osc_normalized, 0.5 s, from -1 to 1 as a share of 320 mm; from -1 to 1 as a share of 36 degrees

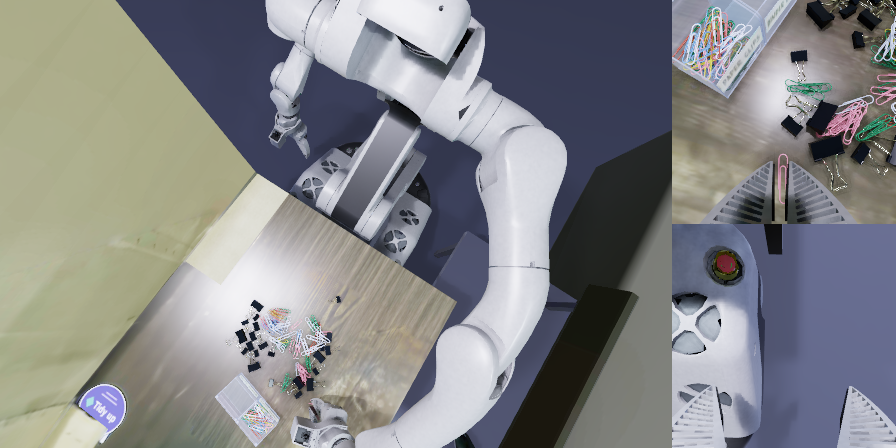R -17 -331 -233, 9 0 -100, 1 -100 0, 119. L 634 227 18, 10 -29 -95, -95 -30 -1, 12. Base. Camera 343 104 1047, -15 -10 -98, -55 83 0

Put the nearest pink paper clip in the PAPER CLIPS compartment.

[0.000, 0.000, 0.000, 0.000, 0.000, 0.000, -0.98, -0.003, -0.003, -0.005, -0.004, 0.003, 0.001, 0.80, 0.000, 0.000, 0.000]
